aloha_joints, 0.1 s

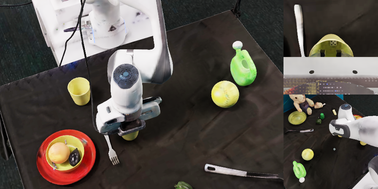R joints 29 16 -43 -125 17 137 24, 542 -129 62, -1 0 -100, 6 100 0, 22. Camera 1083 -324 1126, -50 22 -84, 40 91 0
[0.505, 0.279, -0.753, -2.173, 0.290, 2.388, 0.413, 0.28]

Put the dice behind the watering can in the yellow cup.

[0.512, 0.268, -0.762, -2.176, 0.278, 2.380, 0.423, 0.28]
